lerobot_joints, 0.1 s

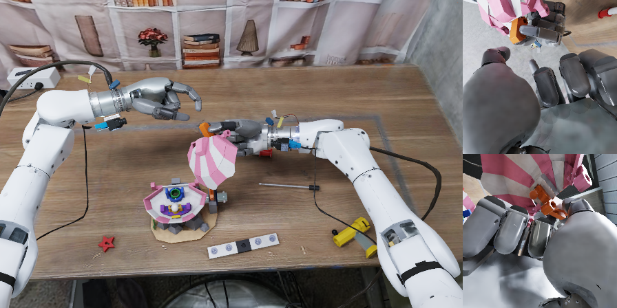R joints -25 -28 -28 -73 49 -37 62, 520 8 271, -45 74 49, -31 -65 69, 14, tips -44 -152 230, -44 -175 230, -14 -138 140, 5 -143 133, 21 -150 124. L joints 15 31 31 -60 -27 -18 -62, 551 43 291, -62 -74 -26, 78 -54 -32, 34, tips -67 146 221, -67 190 221, -32 150 130, -10 154 129, 2 168 110. Camera 34 -9 875, 57 -4 -82, -7 -100 0
{"right_j1.pos": -25.0, "right_j2.pos": -28.0, "right_j3.pos": -28.0, "right_j4.pos": -73.3, "right_j5.pos": 48.7, "right_j6.pos": -37.3, "right_j7.pos": 62.1, "right_grip.pos": 15, "right_thumb_x.pos": -43.8, "right_thumb_y.pos": -152.3, "right_thumb_z.pos": 230.1, "right_index_x.pos": -43.8, "right_index_y.pos": -174.5, "right_index_z.pos": 230.4, "right_middle_x.pos": -14.1, "right_middle_y.pos": -137.9, "right_middle_z.pos": 139.7, "right_ring_x.pos": 5.0, "right_ring_y.pos": -143.2, "right_ring_z.pos": 132.9, "right_little_x.pos": 20.5, "right_little_y.pos": -149.8, "right_little_z.pos": 123.6, "left_j1.pos": 15.1, "left_j2.pos": 30.7, "left_j3.pos": 31.0, "left_j4.pos": -59.8, "left_j5.pos": -27.2, "left_j6.pos": -18.1, "left_j7.pos": -62.3, "left_grip.pos": 37, "left_thumb_x.pos": -67.3, "left_thumb_y.pos": 146.1, "left_thumb_z.pos": 221.3, "left_index_x.pos": -66.6, "left_index_y.pos": 190.3, "left_index_z.pos": 221.2, "left_middle_x.pos": -32.2, "left_middle_y.pos": 149.6, "left_middle_z.pos": 130.2, "left_ring_x.pos": -9.6, "left_ring_y.pos": 153.8, "left_ring_z.pos": 128.5, "left_little_x.pos": 2.5, "left_little_y.pos": 167.8, "left_little_z.pos": 110.4}

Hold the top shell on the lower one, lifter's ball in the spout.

{"right_j1.pos": -25.0, "right_j2.pos": -28.0, "right_j3.pos": -28.0, "right_j4.pos": -73.3, "right_j5.pos": 48.7, "right_j6.pos": -37.3, "right_j7.pos": 62.1, "right_grip.pos": 5, "right_thumb_x.pos": -43.8, "right_thumb_y.pos": -152.2, "right_thumb_z.pos": 230.2, "right_index_x.pos": -43.7, "right_index_y.pos": -174.4, "right_index_z.pos": 230.4, "right_middle_x.pos": -14.1, "right_middle_y.pos": -137.9, "right_middle_z.pos": 139.7, "right_ring_x.pos": 5.0, "right_ring_y.pos": -143.1, "right_ring_z.pos": 133.0, "right_little_x.pos": 20.5, "right_little_y.pos": -149.8, "right_little_z.pos": 123.6, "left_j1.pos": 16.4, "left_j2.pos": 31.5, "left_j3.pos": 31.2, "left_j4.pos": -62.5, "left_j5.pos": -27.2, "left_j6.pos": -17.2, "left_j7.pos": -60.8, "left_grip.pos": 35, "left_thumb_x.pos": -67.5, "left_thumb_y.pos": 145.8, "left_thumb_z.pos": 221.4, "left_index_x.pos": -66.2, "left_index_y.pos": 189.5, "left_index_z.pos": 221.1, "left_middle_x.pos": -32.2, "left_middle_y.pos": 149.7, "left_middle_z.pos": 130.0, "left_ring_x.pos": -9.6, "left_ring_y.pos": 153.8, "left_ring_z.pos": 128.5, "left_little_x.pos": 2.5, "left_little_y.pos": 167.8, "left_little_z.pos": 110.4}
